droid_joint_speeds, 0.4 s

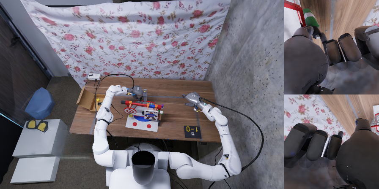R joints -90 -73 40 -107 -23 31 15, 519 -345 320, 41 13 -90, -86 -27 -43, 41, tips -43 -135 237, -42 -187 237, -13 -139 139, 5 -144 129, 24 -149 124. L joints -8 18 49 -31 74 -59 8, 657 35 138, 8 -11 -99, 68 -72 14, 18, tips -53 154 222, -53 181 224, -25 148 130, -6 152 122, 13 163 111. Camera -184 -19 1426, 56 3 -82, 3 -100 -1

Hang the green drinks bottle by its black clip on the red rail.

[0.00, 0.00, 0.00, 0.00, 0.00, 0.00, 0.00, 0.53, 0.000, 0.000, 0.000, 0.000, 0.000, 0.000, 0.000, 0.000, 0.000, 0.000, 0.000, 0.000, 0.000, 0.000, 0.000, -0.02, -0.01, 0.08, 0.05, 0.00, 0.02, 0.07, 1.00, 0.000, 0.000, 0.000, 0.000, 0.000, 0.000, 0.000, 0.000, 0.000, 0.000, 0.000, 0.000, 0.000, 0.000, 0.000]
